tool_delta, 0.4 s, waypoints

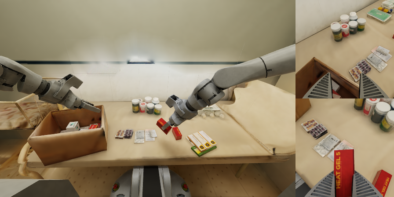R 109 438 498, -32 85 42, 74 -6 67, 35. L -295 320 512, 34 72 60, 80 11 -59, 60. Base. Camera 604, 0 45 89, 100 0 0

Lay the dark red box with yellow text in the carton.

R547497487513519460497 L530581546478507531497 B500500500
